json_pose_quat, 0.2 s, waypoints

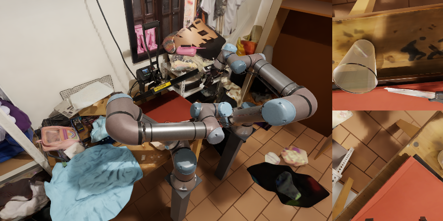R 313 -191 276, 26 27 -93, -63 78 4, 50. L 182 20 195, 62 -16 -77, 20 98 -3, 88. Camera -302 691 1018, 56 -47 -69, -64 -76 0
{"right": {"position": [0.313, -0.191, 0.276], "rotation": [0.171, -0.324, 0.927, 0.084], "gripper": 0.050}, "left": {"position": [0.182, 0.020, 0.195], "rotation": [0.337, 0.090, 0.936, -0.051], "gripper": 0.088}}

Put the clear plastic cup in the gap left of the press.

{"right": {"position": [0.314, -0.191, 0.276], "rotation": [0.171, -0.325, 0.926, 0.084]}, "left": {"position": [0.150, -0.030, 0.162], "rotation": [0.363, 0.095, 0.924, -0.073]}}
